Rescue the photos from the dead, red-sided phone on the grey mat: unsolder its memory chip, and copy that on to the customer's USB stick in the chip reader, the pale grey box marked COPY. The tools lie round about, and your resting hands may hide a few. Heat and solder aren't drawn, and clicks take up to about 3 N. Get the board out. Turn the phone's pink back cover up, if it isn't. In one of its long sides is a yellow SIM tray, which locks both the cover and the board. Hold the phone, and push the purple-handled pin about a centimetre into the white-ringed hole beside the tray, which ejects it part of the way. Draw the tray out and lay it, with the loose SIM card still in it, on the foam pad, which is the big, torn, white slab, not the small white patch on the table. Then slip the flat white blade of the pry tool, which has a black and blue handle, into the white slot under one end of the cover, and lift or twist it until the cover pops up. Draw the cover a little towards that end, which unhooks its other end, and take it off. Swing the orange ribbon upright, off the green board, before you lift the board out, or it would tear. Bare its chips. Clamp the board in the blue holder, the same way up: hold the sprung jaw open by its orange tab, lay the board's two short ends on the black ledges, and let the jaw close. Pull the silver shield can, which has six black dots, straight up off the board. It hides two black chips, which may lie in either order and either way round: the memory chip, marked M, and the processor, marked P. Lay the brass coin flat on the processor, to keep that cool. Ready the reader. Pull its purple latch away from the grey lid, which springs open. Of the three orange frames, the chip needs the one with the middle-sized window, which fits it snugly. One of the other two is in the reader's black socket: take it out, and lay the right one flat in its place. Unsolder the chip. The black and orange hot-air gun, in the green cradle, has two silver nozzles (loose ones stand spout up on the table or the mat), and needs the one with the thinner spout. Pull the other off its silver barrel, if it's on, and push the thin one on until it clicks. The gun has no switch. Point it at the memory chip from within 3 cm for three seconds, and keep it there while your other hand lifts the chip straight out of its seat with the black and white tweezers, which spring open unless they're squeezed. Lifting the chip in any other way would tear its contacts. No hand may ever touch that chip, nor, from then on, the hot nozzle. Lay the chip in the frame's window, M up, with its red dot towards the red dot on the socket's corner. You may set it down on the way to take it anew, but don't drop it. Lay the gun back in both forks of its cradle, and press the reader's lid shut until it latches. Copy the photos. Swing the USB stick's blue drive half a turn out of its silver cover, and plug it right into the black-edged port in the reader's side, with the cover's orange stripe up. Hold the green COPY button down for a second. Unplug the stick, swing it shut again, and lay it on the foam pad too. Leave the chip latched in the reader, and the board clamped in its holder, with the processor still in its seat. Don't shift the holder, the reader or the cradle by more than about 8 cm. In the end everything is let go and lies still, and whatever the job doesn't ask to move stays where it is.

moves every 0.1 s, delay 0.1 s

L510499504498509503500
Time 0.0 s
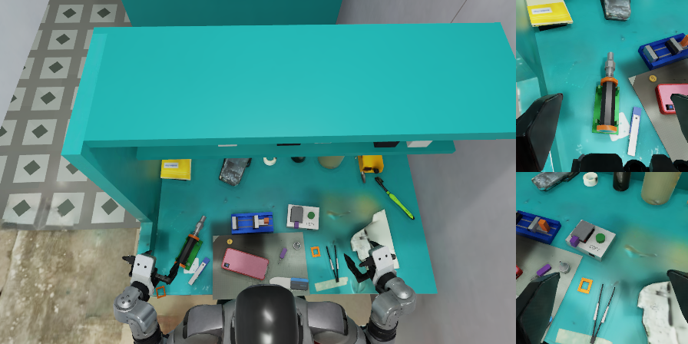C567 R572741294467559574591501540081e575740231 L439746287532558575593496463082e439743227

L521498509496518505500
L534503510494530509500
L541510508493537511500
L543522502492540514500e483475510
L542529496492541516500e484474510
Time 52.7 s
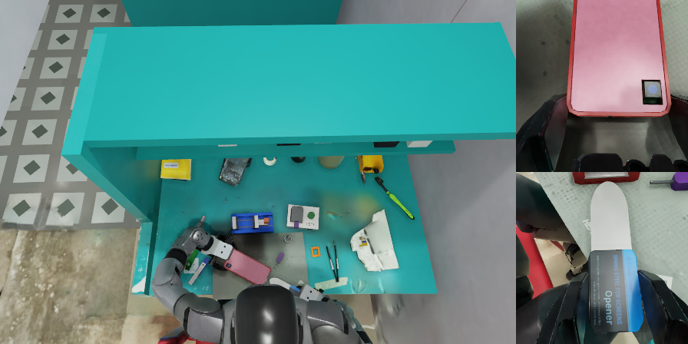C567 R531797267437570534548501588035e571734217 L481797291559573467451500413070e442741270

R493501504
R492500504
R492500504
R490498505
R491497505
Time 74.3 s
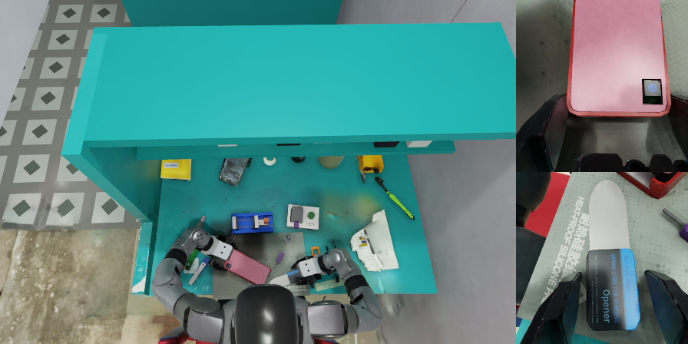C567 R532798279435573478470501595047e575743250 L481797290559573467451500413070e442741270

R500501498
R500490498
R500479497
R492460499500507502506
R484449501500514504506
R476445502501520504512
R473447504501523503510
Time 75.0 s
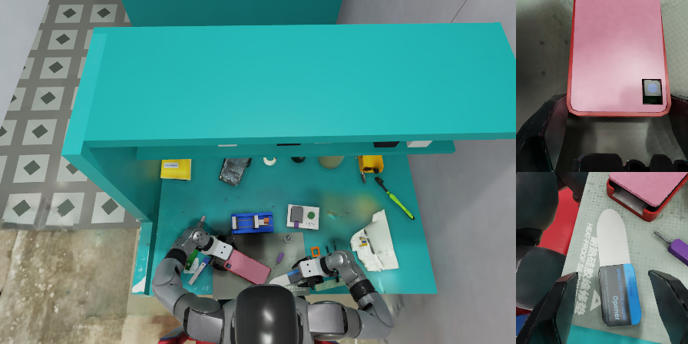C567 R531786277433573483479503598055e579738245 L481797290559573467451500413070e442741270

R473462503501522500512
R475476502500520497507
R476491500499519494508
R477500498499518493506
R474510495498519494509
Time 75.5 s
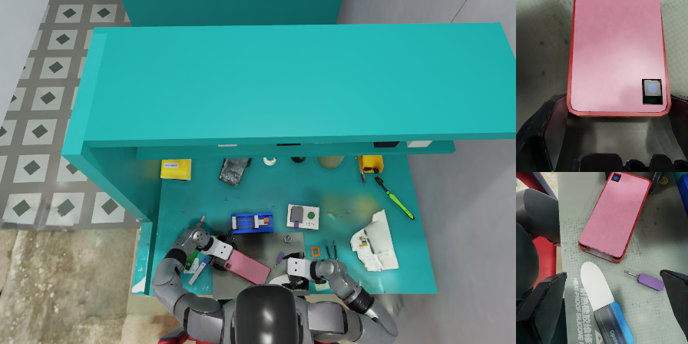C567 R519773280434574507511500599072e580737242 L481797290559573467451500413070e442741270

R474517495499520496506
R477520493498517499505
R479519488497512502500e493508504
R480522493499512505500e491510492
R480527496500512507500
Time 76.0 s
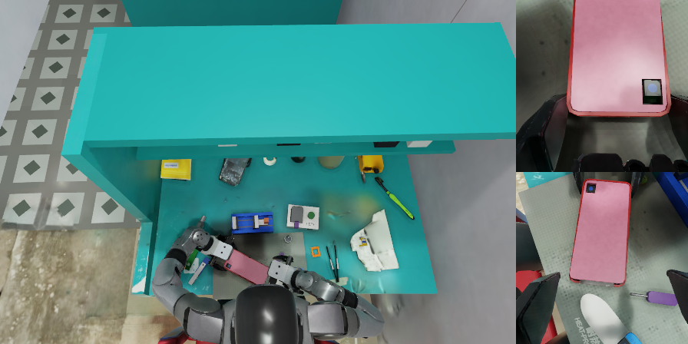C567 R510779281440575527537496593081e574743246 L481797290559573467451500413070e442741270

R484525497500508506500
R492521498501504502500
R496512497
R496505496
R497501496
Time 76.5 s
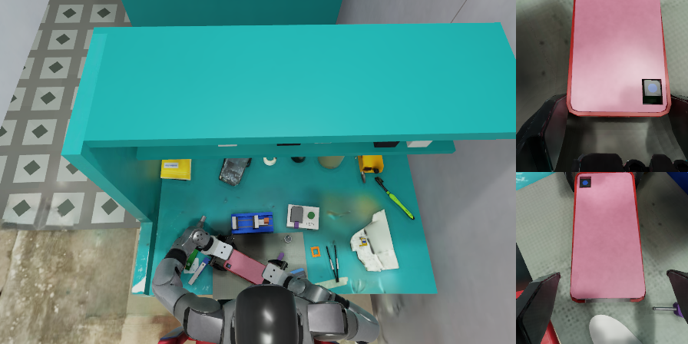C567 R506788281439573533546499589081e572746243 L481797290559573467451500413070e442741270

R497499496
R497499496
R497500495
R497500495
R497499495
R497499496
R497500496
R497500495
R497499495
R497499496
R497499496
R497500495
R497499496
R497499496
R497499495
R497499495
R497499496
R497499496
R497500495
R497499495
R497499496
R497499496
R497499496
R497499496
R497499496
R497499496
R497499496
R498500497
R499500498
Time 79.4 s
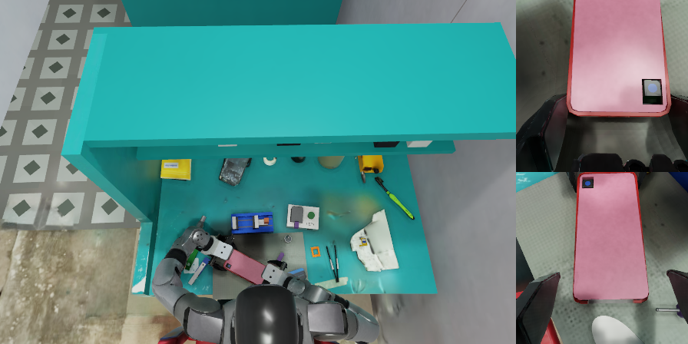C567 R505788280439572532546499589081e572746243 L481797290559573467451500413070e442741270

hold
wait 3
R499506500
R499512500
R500517501
R500517501
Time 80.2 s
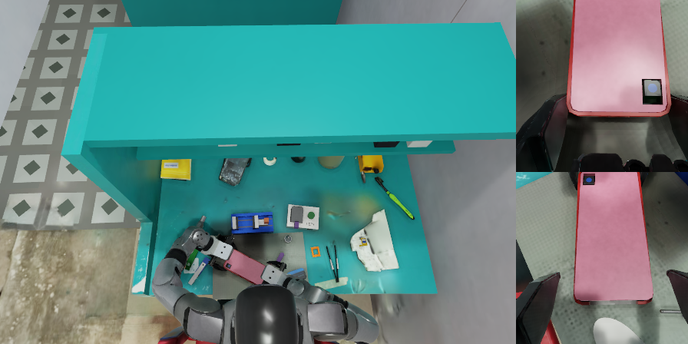C567 R505790280439572532546499589081e571746242 L481797290559573467451500413070e442741270

R500511501
R500505500
hold
hold
R500501501501500500469
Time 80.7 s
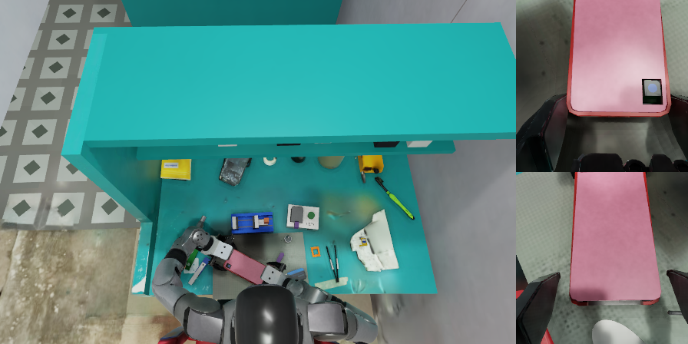C567 R505793280439572532546499589081e571747242 L481797290559573467451500413070e442741270

R500501501501500501469
R501501501500500500482
R501500500500500500488
R501500500500500500488
R501500500500500500488
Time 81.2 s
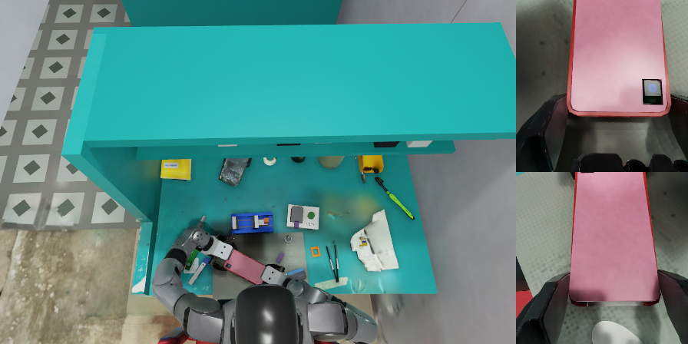C567 R505793280438572533546499589063e571746242 L481797290559573467451500413070e442741270

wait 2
R503499499
R505498498
R507492497
R507487496
R511483494
R512479493
